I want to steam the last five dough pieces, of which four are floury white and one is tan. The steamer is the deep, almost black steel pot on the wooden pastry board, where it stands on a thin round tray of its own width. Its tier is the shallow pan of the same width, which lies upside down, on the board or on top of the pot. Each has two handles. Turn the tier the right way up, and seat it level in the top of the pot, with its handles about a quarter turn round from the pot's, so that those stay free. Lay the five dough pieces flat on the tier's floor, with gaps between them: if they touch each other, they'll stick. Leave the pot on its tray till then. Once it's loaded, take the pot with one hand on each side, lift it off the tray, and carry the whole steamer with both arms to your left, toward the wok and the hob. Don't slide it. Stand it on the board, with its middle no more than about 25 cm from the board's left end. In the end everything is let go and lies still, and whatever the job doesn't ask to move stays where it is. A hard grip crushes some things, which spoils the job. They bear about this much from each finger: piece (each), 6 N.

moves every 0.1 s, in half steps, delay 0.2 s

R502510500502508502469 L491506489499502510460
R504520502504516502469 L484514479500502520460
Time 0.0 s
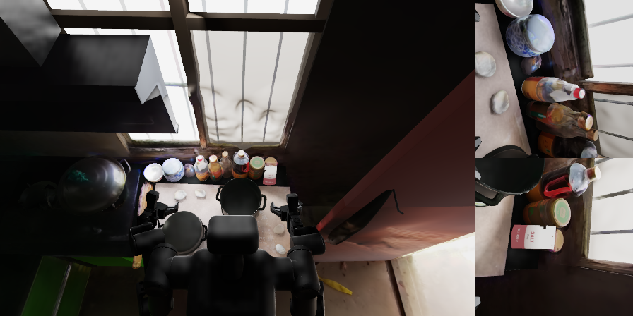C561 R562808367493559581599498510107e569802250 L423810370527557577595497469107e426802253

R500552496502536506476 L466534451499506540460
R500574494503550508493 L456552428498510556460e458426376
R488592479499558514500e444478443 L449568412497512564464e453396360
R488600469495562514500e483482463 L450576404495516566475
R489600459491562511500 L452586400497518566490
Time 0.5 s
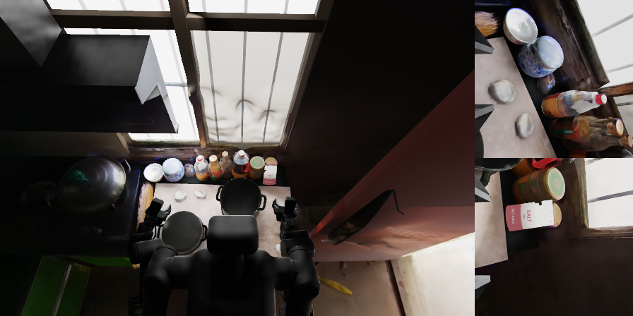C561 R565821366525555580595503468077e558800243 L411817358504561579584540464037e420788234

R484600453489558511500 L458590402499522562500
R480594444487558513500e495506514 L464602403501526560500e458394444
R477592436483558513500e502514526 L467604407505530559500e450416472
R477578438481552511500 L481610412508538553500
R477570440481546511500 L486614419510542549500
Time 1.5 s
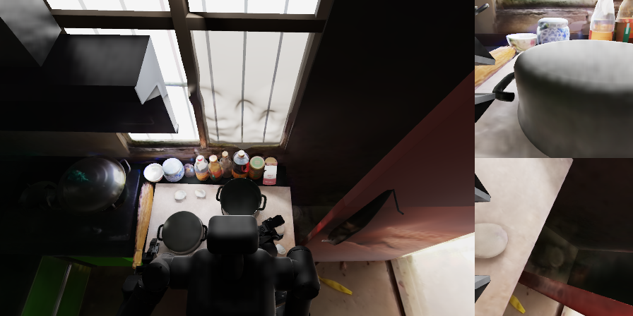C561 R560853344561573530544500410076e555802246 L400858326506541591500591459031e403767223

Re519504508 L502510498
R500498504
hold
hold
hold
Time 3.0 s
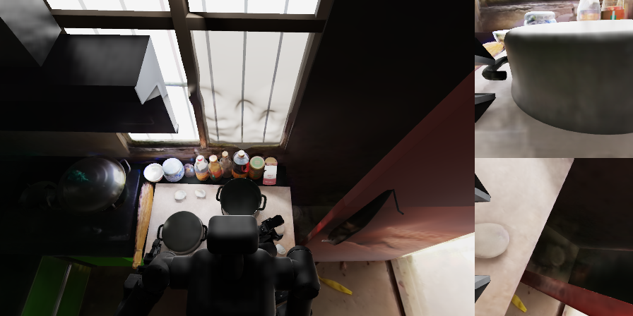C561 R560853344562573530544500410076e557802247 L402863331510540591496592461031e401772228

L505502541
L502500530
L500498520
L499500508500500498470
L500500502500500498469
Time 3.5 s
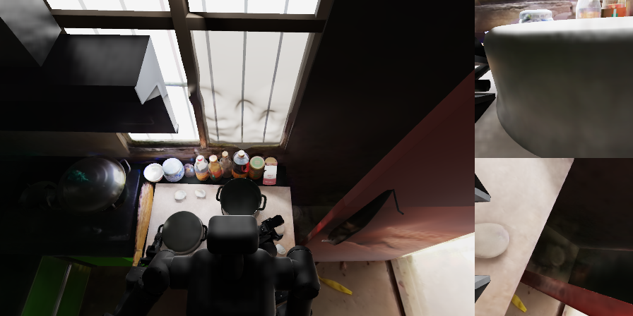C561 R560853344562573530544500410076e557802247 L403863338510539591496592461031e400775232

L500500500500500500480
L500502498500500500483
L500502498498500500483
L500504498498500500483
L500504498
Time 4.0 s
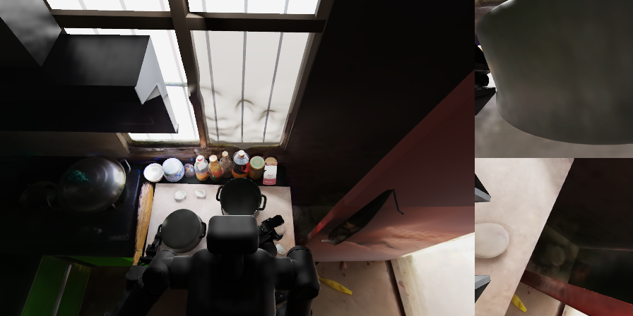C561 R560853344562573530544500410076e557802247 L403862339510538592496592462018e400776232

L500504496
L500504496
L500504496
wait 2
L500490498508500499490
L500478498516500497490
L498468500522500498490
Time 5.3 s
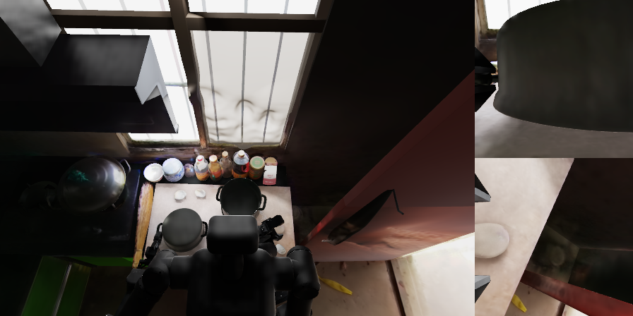C561 R560853344562573530544500410076e557802247 L403852337512514598498599486012e401775231

L504432502502510476489
L508448499475518464490
L514448495467522463490
L519452493467522463490
L525454494465520461490
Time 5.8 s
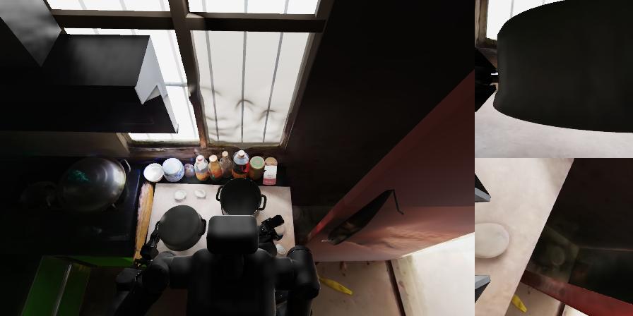C561 R560853344562573530544500410076e557802247 L405840337523518596521595477012e394766231

L526454498463518463490
L532454499461516463490
L536454499461514463490
L544454502459510463490
L550456502459508465490
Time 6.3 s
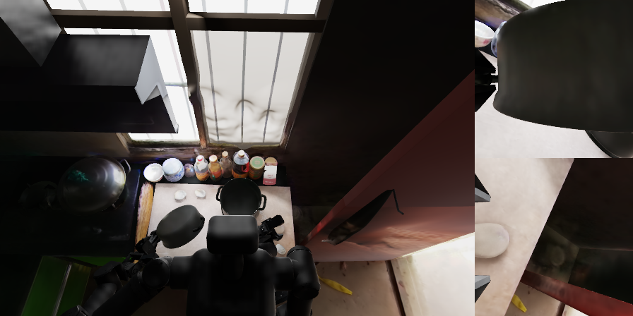C561 R560853344562573530544500410076e557802247 L412831335546539580545567441013e382750236

L556458504459508465490
L560460505457506464490
L567460509457504464490
L573460512457504464490
L581462515457502464490
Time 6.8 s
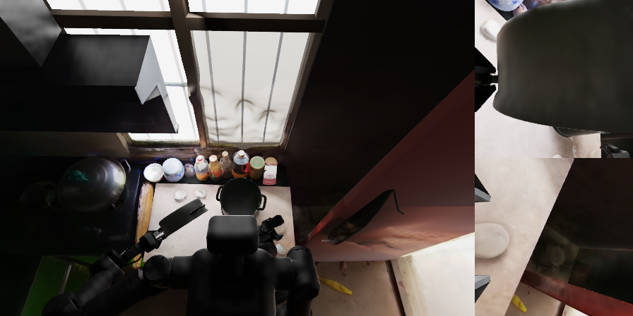C561 R560853344562573530544500410076e557802247 L426823335565551556558514420012e375739245

L585464517457502464490
L591466517457504464490
L591468521459504467490
L594468524459506467490
L596470526459506467490
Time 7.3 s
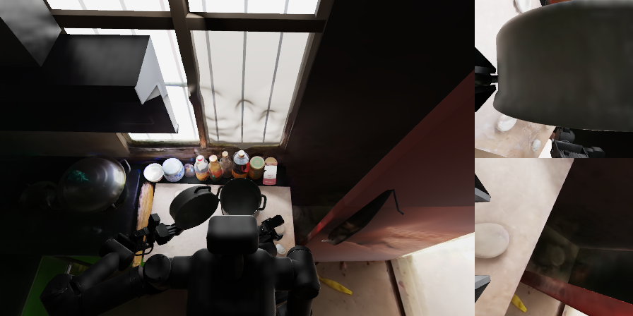C561 R560853344562573530544500410076e557802247 L444818337580548536555466424012e371738258

L598476526457508466490
L596482524454508468490
L597486522454510470490
L597488522454512470490
L599490522454516472490
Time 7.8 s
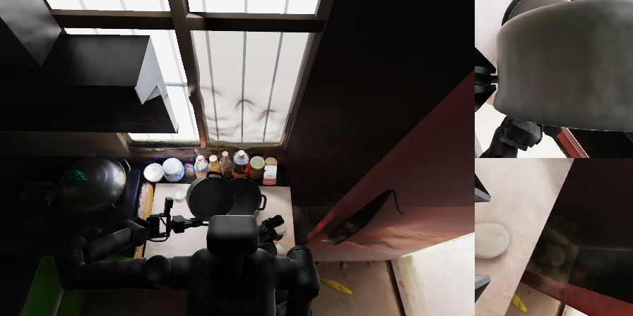C561 R560853344562573530544500410076e557802247 L467813342593533516536423447012e370741288

L599494518454516472490
L599494518454518474490
L599496518452520474490e593520636
L589500517458520477490e597524614
L577510514465518483490
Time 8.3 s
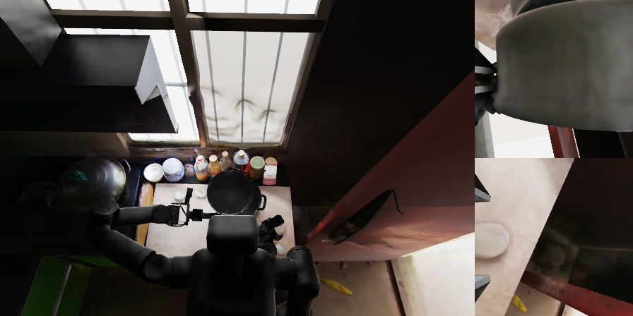C561 R560853344562573530544500410076e557802247 L490811348599509495508401485012e382744320

L546520506481510490490
L522522500496504496490
L506512498
L506500498
L506494500
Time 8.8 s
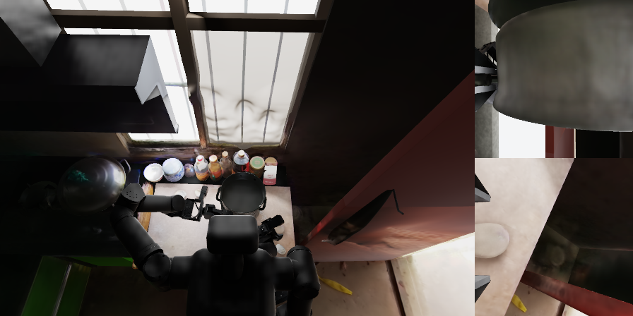C561 R560853344562573530544500410076e557802247 L499816350599501486501400501012e396749335

L506494500
L506492500
L506492500
L504494500
L502496500
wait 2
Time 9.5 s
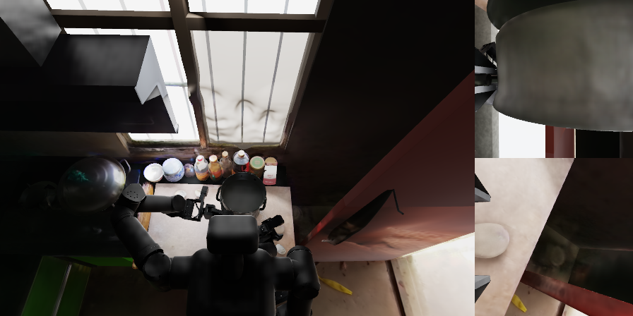C561 R560853344562573530544500410076e557802247 L499816350599500486500400500012e396750335

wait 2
R510506505500492500495 L500500500500500500509
R519512510500486500495
R533522513500482498495
R537530513500478498495e566494501 L500500500498500500509
R528536504498486498495e550496506 L498508504500494500500
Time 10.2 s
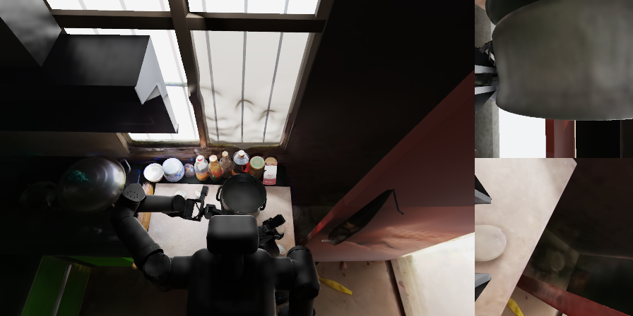C561 R562855346558573536552501414072e561802247 L500815350599500486500400500014e396750335

R514536501500496498495 L493518507500486500500
R498536502500500500495 L494526504500488500500
R498536500500500500495 L494530498498494500500
R496526502500500502495e509504513 L498526498
R496518500500500500495e515502513 L498522498
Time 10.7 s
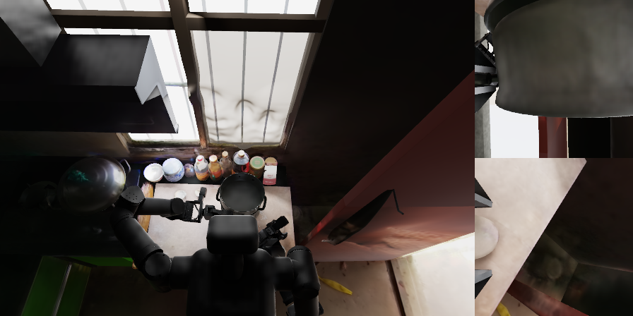C561 R566865346557573539556500417064e568802249 L499819351600499493499400499014e396752333

R500506504500498498495 L498512496500500500514
R498502500500498500495 L498508496500500500514
R500498500500500500495 L500506496498500502510
R498500500500500500495 L500506496
R498500500500500500495 L498506498
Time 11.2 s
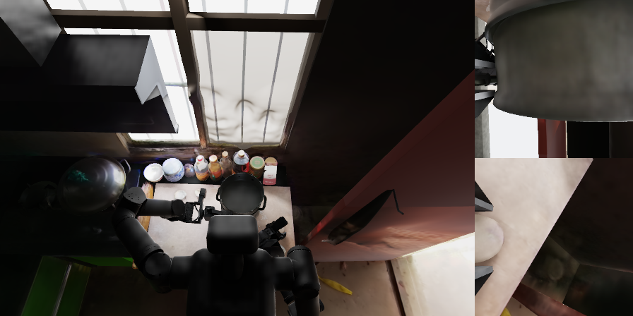C561 R566867347557573539557500418057e569802250 L499820351600499493499400499026e396754333

R498500500500500500495 L498506498
R498500500500500500495 L500504498
R500500500500500500495
R500500500500500500495
R500502500500500502495
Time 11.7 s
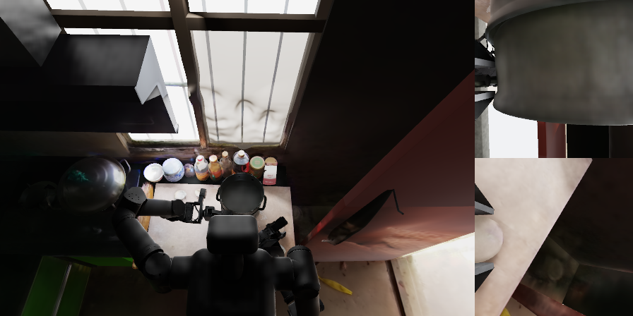C561 R566867347557572539557500418051e569802250 L499821351600499493499400499027e396754334

R500502500
R498500500
hold
R500486498 L484500501
R500472498 L470500502
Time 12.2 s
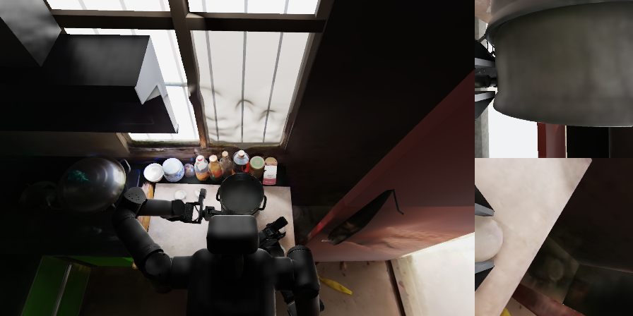C561 R566866347557573539557500418049e570802250 L499821351600499493499400500027e396753333

R501438514512494499500 L441502507
R500412528524488498500 L423502512
R493394540534480497500 L424516528507482519540
R486388545540476499500 L436528543509468537540
R482388549538474499500 L444526550508460545540
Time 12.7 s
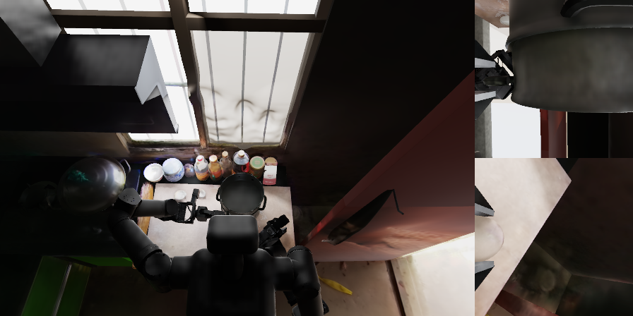C561 R565850352553566553563511423049e575800248 L486823353600505497505400499038e390750328

R478390550536472497500e533486493 L450524554508458547522
R467392556532470497500e528492504 L452524554506456549510
R465396555528470496500 L454526554504456548500
R457398563523468494500 L456526553502456548500
R447404566517466493500 L458526551500458548500
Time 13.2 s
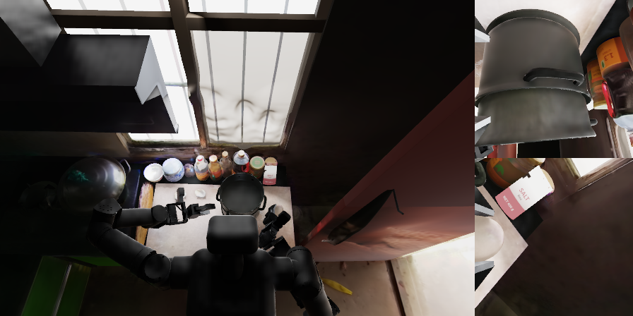C561 R556822366533544583582530451049e584798250 L471834368578551537553415506078e380744318

R430414571509464493500 L464526549494458546500
R422420572503466490500e501522590 L468528552492456546500
R412434571493466487500e479528611 L474530550491458543500
R404444571485466485500 L476532548487458541500
R400456572479468482500 L480532551481456539500
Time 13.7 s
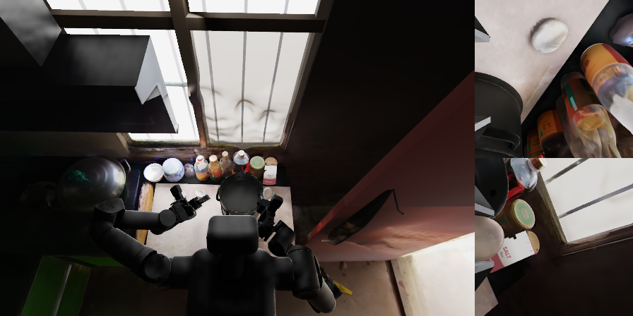C561 R536808382509546588595521479049e584800272 L459843381528579554575447539078e386746324

R396470572473468482500 L484530553477454536500
R401484562469472481500 L490528553473454532500
R409490557469476481500 L496526554472454528500
R432492543479484486500 L500520550470456520500e583542537
R455490531489490491500 L504518546471458514500e574548522
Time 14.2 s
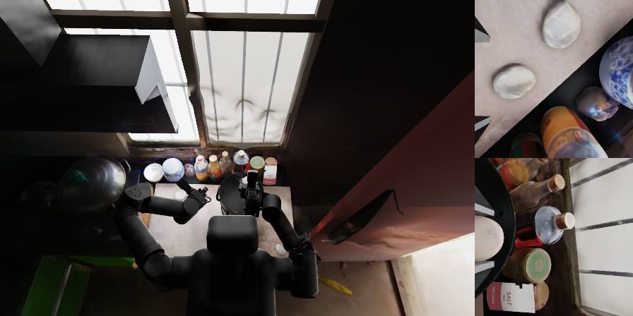C561 R513807394498569573600502501049e572801301 L453852392482593533561485578078e405752339

R481496513494496496500e509478539 L502518530479468508500
R494494506e530482526 L507512517488480503500
R506496504 L505504508494492502500
R504498502 L502498506e500514496
R504498502 Le494512494
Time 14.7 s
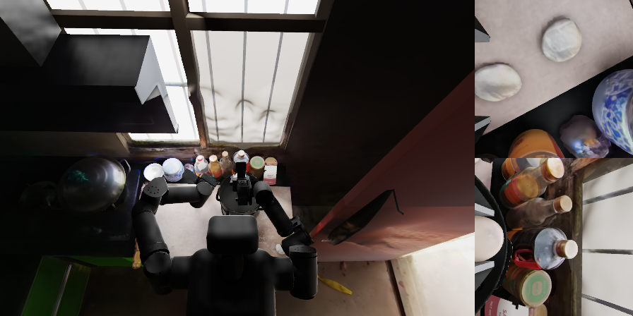C561 R508806397497572570600500504049e567797312 L453855397471595514545500589078e416758344

R504498502
R504498502
hold
hold
hold
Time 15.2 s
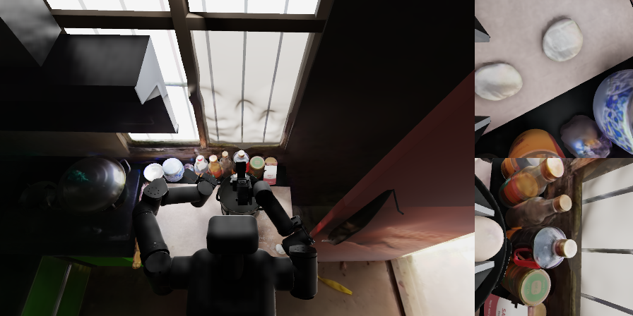C561 R509806397497571570600500504049e568797312 L453855397471595514545500589078e417759343

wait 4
R502516500 L500500500500500500495
R504532500 L500500500500500500495
R506556496 L496512504500500500495
R504572494e530506478 L492524505500500500495e497530486
R502580494e528506476 L488540505500500500495e501542482
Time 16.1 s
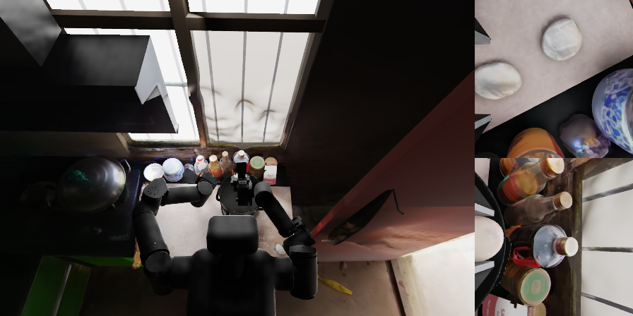C561 R509810398497570571600500504049e570797311 L453855398471595515545500589073e417761343

R502582494 L488558499498498498495
R500568494 L490554497498498500495
R501554492 L500544496498500500495
R498532496 L504528496498500500495
R498520496 L502518496498500500495
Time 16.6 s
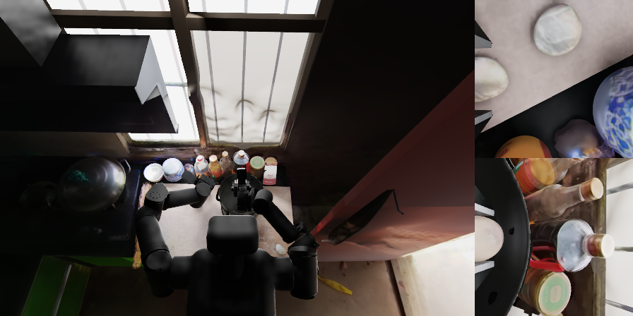C561 R510827398498571570600500504049e574799306 L450866400471595515545499589065e418767340

R498510496500500500507 L504508498500500500495e501516492
R498506496500500500507 L504504496500500500495e499514492
R498506496500500502505 L503506492498498498495
L500504496498500498495
R500504498 L500502498498500500495
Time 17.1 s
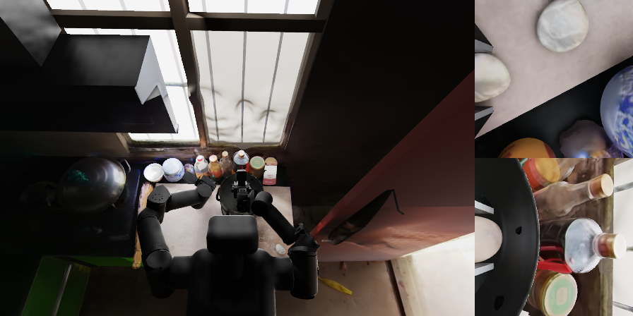C561 R510829398498571571600500503054e574799305 L451867400471595515545499589058e420770339

L500502498500500500495
L500502498500500500495
L502502498500500500495
hold
hold
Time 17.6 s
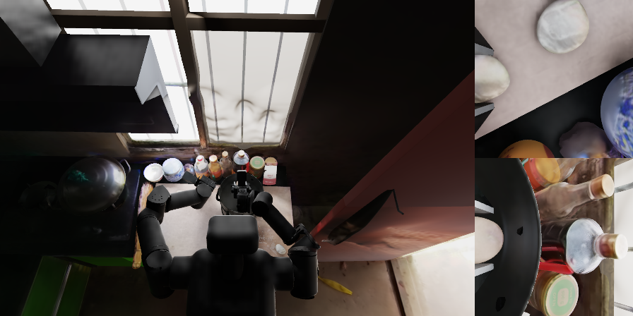C561 R510829397497571570600500504054e574799305 L451867400471595515545499589051e419770339

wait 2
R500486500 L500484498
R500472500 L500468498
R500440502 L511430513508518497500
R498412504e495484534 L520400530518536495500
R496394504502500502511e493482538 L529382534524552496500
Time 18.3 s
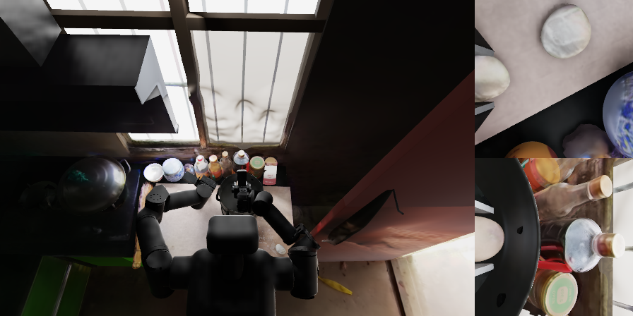C561 R511825396498572569600499503054e574799306 L452862399473595517549499587050e415766339

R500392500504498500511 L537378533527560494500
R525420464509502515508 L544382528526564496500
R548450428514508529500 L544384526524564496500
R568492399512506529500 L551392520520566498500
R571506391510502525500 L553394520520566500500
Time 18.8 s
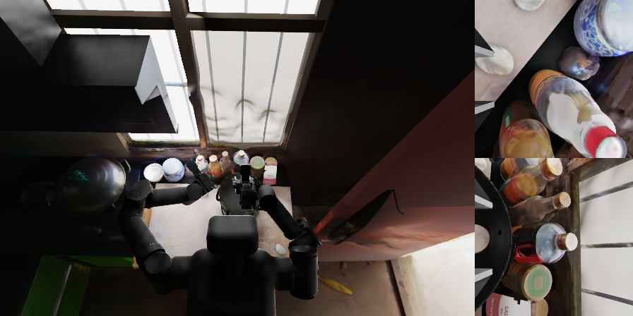C561 R515803390492567574600510502064e580796302 L464835404495589545586481548049e402751338

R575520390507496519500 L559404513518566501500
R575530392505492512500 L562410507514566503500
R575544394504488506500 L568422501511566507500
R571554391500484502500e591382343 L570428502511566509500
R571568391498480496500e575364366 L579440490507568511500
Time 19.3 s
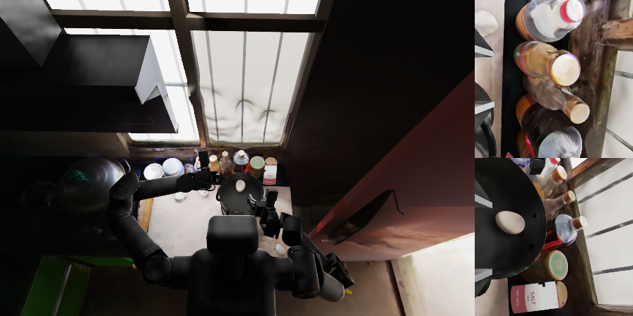C561 R531806365476556579596527509064e604788266 L480814404524584549597479487049e399736339

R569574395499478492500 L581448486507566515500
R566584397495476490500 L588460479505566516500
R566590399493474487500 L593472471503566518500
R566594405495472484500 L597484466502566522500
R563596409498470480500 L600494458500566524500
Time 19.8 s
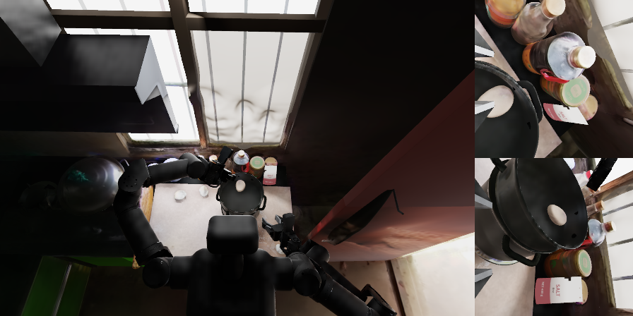C561 R547821342462555574592522531064e618760242 L501805397539587530574490433049e414724346

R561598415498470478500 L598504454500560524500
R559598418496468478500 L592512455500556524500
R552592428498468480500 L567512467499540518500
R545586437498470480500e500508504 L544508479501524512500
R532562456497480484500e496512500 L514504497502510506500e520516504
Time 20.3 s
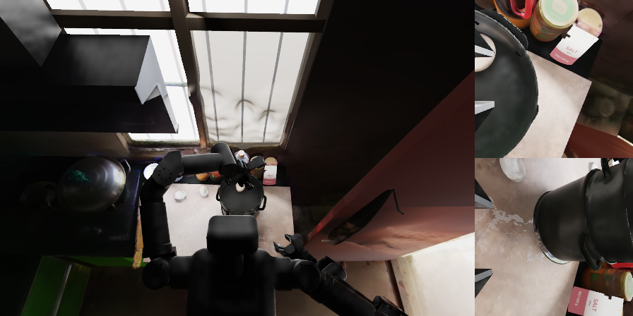C561 R560843323452563562582506557064e620749238 L524807385532594509533498405049e439717351

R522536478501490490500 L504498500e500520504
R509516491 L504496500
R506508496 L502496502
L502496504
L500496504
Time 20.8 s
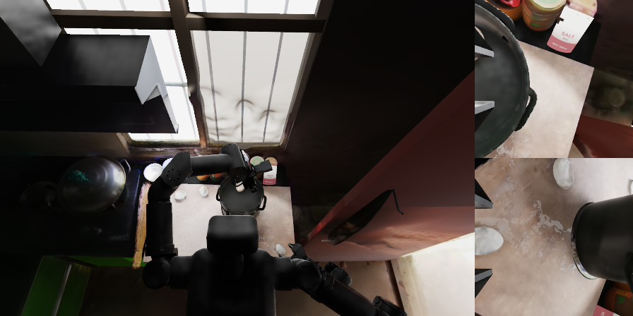C561 R565852316451567556575500566064e621749239 L525808385529595508528499404049e445719352

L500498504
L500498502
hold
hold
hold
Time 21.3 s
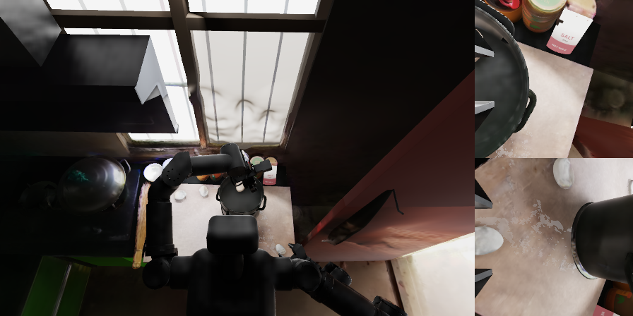C561 R565852316451567556575500566064e621751239 L525808385530595508529500404049e444718352

hold
R491510513500500500495 L484496505502506504530
R480520526500500500495 L465494509504514506530
R480532528500500500495 L424490522507528515521
R484540523502500500495 L391490529510540521505
R493548511500500500495 L373498534512550525500e435468487
R496548506500500502495 L369508532512556527500e431476486
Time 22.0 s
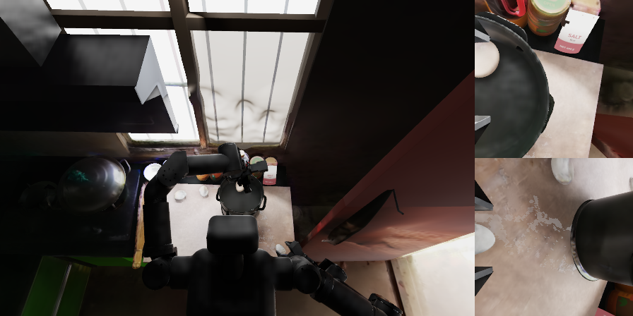C561 R562858320451567556575499566059e619757241 L513806388523597507509505401078e439715351

R498534504500500500495 L374530524510560525500
R498524504500500500495 L378542522512562525500
R500510502500500500495 L384562519510562525500
R500504500500500500495 L394572516508564523500
R498500500500500500495 L403588510508564523500
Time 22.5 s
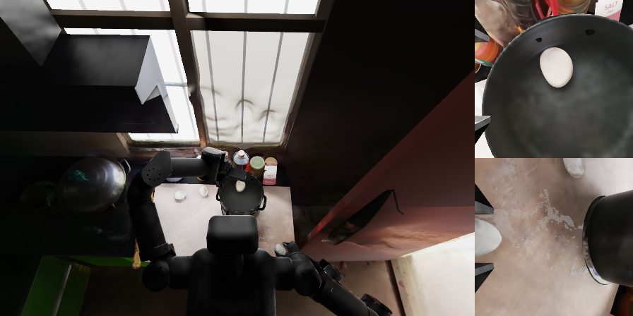C561 R562866321451567556575500566051e616764241 L484813396507599512452514413078e426711348

R500500500500500500495 L409596511508562521500e477544506
R500500498500500500495 L419612504504564520500e489558511
R498500498500500500495 L426622500503562518500
R500502498500500500495 L438622497503560518500
R500502498500500500495 L448616494503554516500
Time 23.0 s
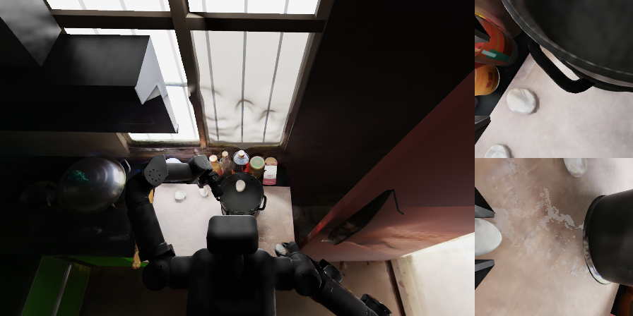C561 R561866321451567556575500566044e616765241 L464836401499598520410508458078e422720349

R500500500500500500495 L466586493501538512500e509558507
R500500500500500500495 L477558490499524508500e500546502
R500500500500500500495 L492528495500510502500
L496510498
L498502498
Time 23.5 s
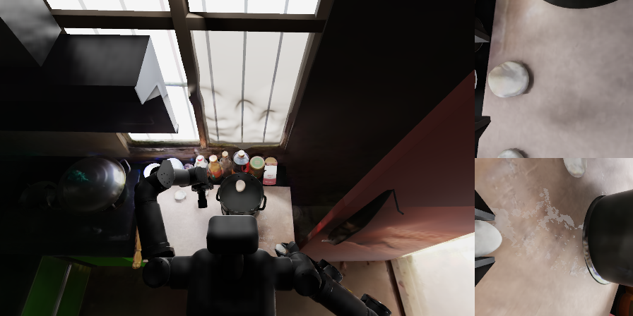C561 R561866321451567556575500566039e616765241 L457854400497597523401500487078e425731351

R500500500500500500509
hold
R500484500 L498512502500492500495
R500470500 L500524506500486500495
R487434511519500493500 L501542508498480500495
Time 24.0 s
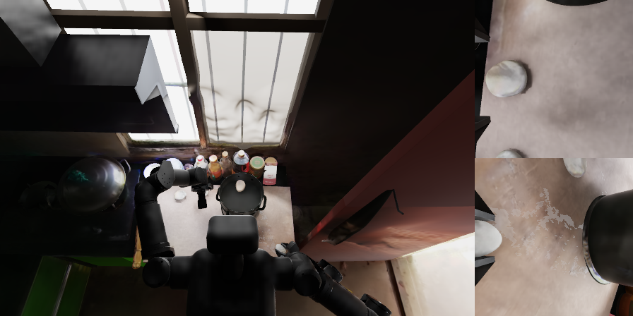C561 R561866321451567556575500566039e616763240 L456855401497597523401500485077e425733351

R476410522535498487500 L503554510498476500495
R456394529545496486500 L502552504500486500495e504560496
R451390536551496484500 L502546496500496500495e498550494
R443388542551496486500 L502532494498498498495
R442392544549496486500 L500520496498498500495
